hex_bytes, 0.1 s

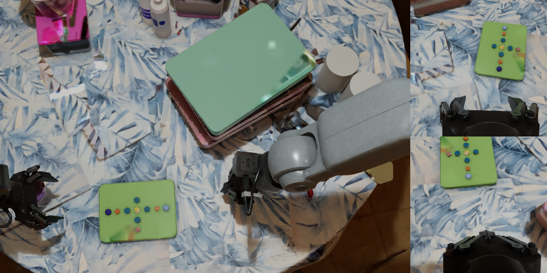R 40 1091 220, -38 93 0, 1 0 100, 0. L -304 1026 190, 38 92 11, 23 2 -97, 79. Camera 1123, 0 95 30, 100 0 0

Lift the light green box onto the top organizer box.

8927BA8348197C57E3FFF86784884F7D17B78631A4
